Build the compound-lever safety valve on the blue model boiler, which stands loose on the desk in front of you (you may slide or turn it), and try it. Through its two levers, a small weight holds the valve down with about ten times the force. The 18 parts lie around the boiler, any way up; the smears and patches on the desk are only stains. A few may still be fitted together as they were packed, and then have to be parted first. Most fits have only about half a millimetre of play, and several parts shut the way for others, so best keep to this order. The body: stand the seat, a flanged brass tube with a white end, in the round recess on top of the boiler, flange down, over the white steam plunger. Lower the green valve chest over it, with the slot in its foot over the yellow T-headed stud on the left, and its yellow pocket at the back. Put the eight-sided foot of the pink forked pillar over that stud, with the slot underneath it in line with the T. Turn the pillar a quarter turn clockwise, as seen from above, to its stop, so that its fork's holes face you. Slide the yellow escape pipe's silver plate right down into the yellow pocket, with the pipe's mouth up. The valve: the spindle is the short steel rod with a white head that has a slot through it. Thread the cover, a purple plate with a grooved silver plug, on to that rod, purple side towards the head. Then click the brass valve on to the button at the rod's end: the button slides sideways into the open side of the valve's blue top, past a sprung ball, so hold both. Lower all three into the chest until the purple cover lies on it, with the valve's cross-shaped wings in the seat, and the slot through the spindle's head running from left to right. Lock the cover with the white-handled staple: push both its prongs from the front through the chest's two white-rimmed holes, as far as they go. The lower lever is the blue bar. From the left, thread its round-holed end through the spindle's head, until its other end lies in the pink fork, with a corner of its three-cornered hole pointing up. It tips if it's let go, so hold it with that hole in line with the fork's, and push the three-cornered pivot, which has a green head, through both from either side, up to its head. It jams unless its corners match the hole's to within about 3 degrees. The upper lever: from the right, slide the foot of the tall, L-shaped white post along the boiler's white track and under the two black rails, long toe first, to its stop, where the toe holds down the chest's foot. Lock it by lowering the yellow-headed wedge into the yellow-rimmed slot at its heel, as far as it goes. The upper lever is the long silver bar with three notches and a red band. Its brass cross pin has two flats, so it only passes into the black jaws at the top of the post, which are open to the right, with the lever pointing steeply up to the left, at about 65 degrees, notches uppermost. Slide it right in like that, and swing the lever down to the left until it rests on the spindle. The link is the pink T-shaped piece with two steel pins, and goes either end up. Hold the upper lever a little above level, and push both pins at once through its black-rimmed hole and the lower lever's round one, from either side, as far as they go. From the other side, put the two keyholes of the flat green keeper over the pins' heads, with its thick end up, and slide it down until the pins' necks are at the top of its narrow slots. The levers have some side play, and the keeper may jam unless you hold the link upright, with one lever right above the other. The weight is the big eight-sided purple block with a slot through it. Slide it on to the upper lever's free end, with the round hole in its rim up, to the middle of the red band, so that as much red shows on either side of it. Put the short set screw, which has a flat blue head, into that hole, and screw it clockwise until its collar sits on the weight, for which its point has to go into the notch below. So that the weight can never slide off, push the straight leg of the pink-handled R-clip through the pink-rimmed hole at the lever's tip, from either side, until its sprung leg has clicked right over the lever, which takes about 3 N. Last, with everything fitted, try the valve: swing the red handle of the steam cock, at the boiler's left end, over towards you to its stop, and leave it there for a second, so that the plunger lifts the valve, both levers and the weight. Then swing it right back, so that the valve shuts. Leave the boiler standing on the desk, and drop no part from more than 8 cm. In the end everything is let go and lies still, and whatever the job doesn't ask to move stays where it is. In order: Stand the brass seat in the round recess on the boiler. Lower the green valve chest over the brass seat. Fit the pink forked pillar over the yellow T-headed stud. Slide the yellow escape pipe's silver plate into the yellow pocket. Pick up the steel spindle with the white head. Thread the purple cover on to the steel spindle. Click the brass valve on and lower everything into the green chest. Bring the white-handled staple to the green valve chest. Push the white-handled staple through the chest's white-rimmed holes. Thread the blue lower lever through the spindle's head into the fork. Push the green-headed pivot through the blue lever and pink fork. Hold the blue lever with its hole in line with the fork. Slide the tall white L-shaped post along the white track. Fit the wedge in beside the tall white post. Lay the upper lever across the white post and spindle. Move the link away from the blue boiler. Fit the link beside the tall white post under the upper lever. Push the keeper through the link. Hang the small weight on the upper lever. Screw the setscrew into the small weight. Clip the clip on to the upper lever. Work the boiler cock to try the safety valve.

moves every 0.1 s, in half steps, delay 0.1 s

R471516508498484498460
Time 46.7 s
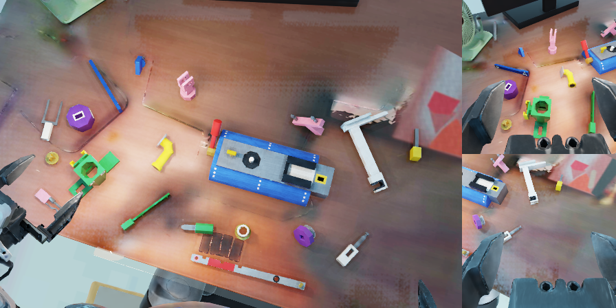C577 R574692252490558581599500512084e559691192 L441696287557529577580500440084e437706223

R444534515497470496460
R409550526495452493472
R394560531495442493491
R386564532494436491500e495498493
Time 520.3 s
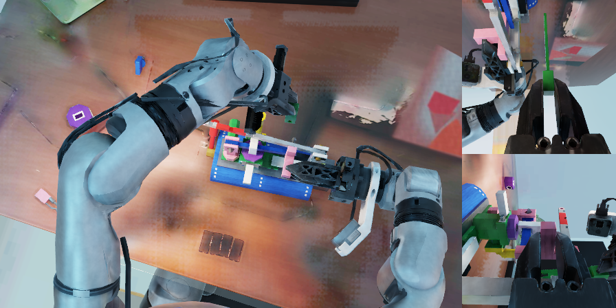C577 R521707291402502520498400500013e556679252 L523690309554584495517494598010e469640277

L504510491496502501492
L504512489
L504512489496502501492
L504512489494502501492
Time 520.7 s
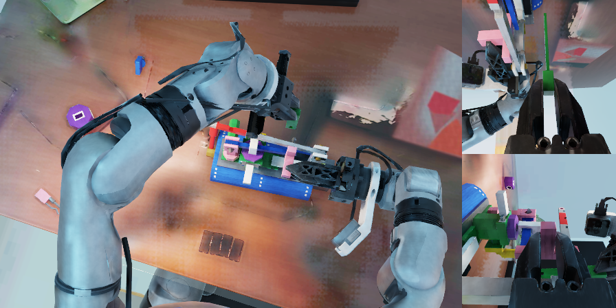C577 R521707291402502520498400500013e556679252 L524692307553584493519496598010e470641277

L504512491
L504512491494502501492
L502510491
L504510491496502501492
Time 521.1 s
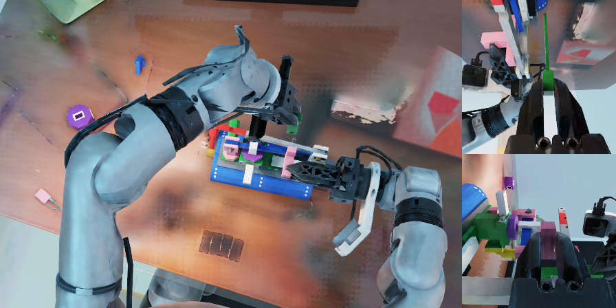C577 R521707291402502520498400500013e556679252 L524693306552585491520497598010e471641277

L504510489
L502508491
L501506494
hold
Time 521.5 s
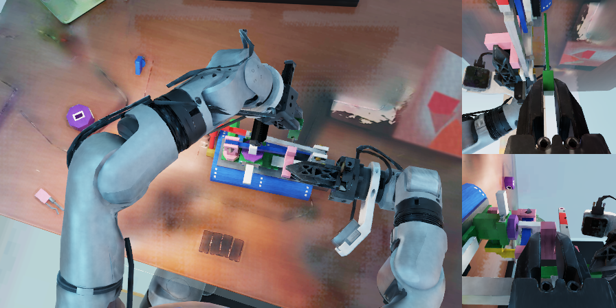C577 R521707291402502520498400500013e556679252 L525694305551585490521498598010e471642277

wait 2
L499502494496500501492
L498500490
L498500488
L500498488498500502492
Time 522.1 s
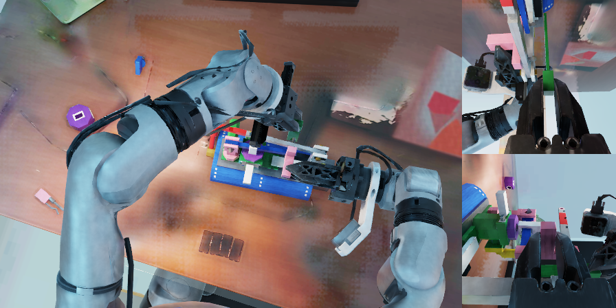C577 R521707291402502520498400500013e556679252 L525695304551585489521499598010e471642277

L501496494
L501496496
hold
hold
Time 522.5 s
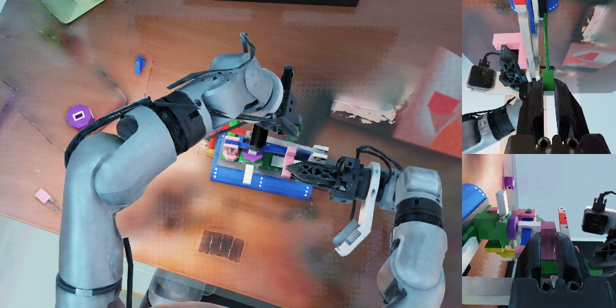C577 R521707291402502520498400500013e556679252 L524695303550586489521501598010e471641277

hold
hold
hold
hold
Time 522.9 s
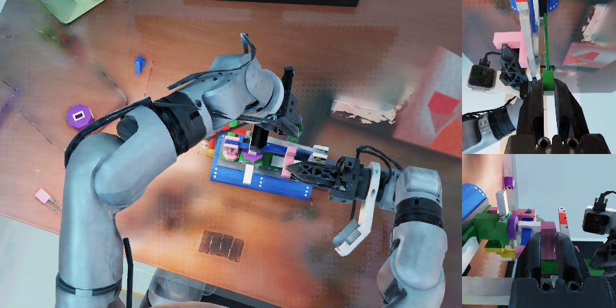C577 R521707291402502520498400500013e556679252 L524695302550586489521500598010e471641277

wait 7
L499500496
L499500494
L498500492
L497500493
L497500493
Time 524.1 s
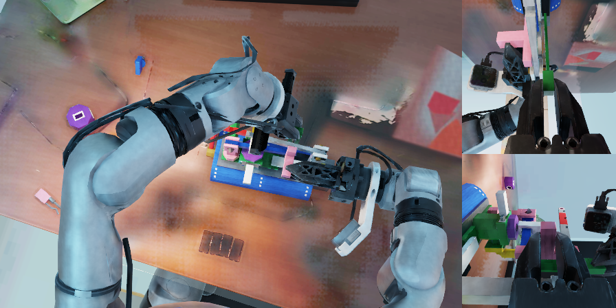C577 R521707291402502520498400500013e556679252 L525695301550586489522500598010e470640276

L498500490
L498500490
L498500490
L497500496
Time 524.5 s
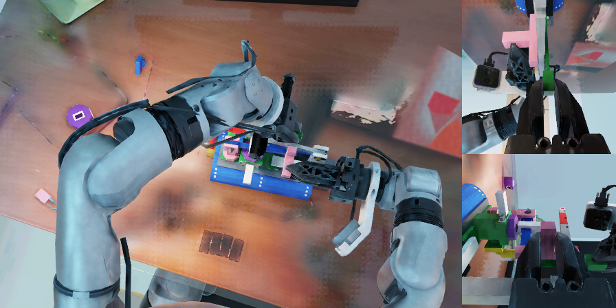C577 R521707291402502520498400500013e556679252 L524695300550586489522500598010e470639276

hold
hold
hold
hold
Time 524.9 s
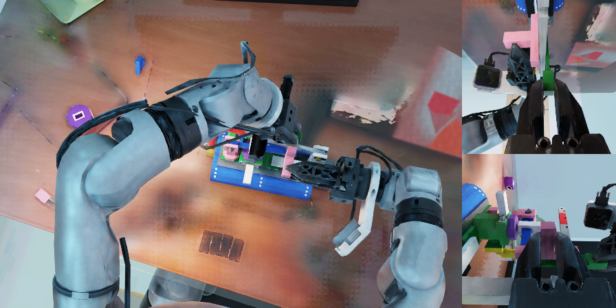C577 R521707291402502520498400500013e556679252 L524695300550586489521500598010e469639276

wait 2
L500502500
L500504502500500502492
L502506502
L500510502
L500512502
L498514502
L500514500
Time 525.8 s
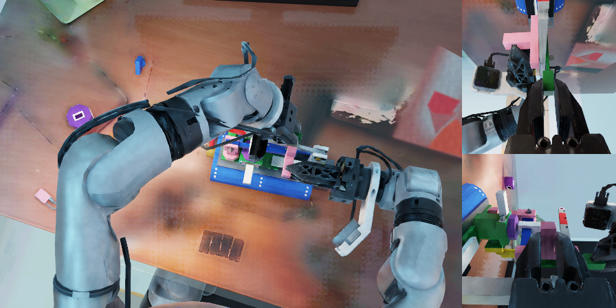C577 R521707291402502520498400500013e556679252 L524695300550586489521500598010e469639276

L500514500
L500510500
L500508500
L500506500
